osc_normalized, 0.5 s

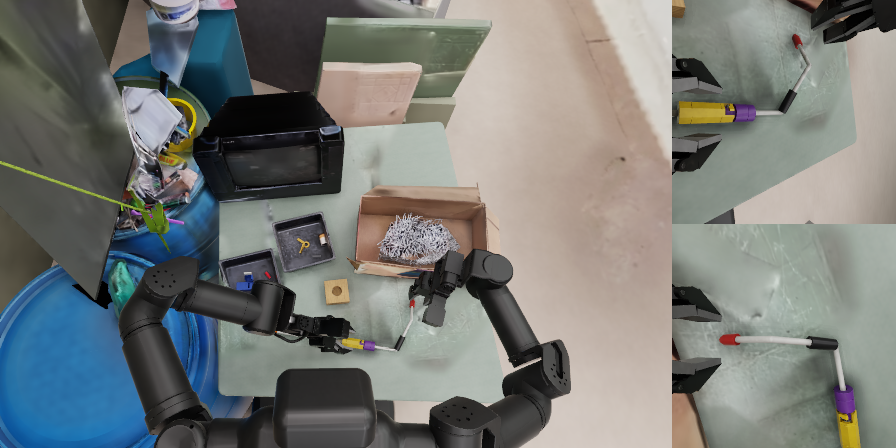R 369 -269 71, -10 19 -98, 30 94 15, 37. L 244 -62 67, -9 -70 -71, -99 13 0, 41. Camera 76 -7 1314, 38 -1 -92, 2 -100 2

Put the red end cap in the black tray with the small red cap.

[-0.025, 0.032, -0.121, 0.010, 0.003, 0.012, 0.28, -0.012, -0.054, -0.158, 0.001, -0.002, 0.001, 0.21]
